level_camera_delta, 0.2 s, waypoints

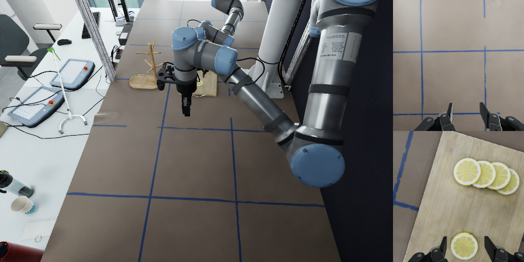R 8 950 1105, 0 100 0, 98 0 22, 72. L -36 655 572, 0 100 0, 5 0 100, 56. Camera 999, 0 82 58, 100 0 0

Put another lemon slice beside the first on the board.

R496500520500478500500 L500500500500500500501
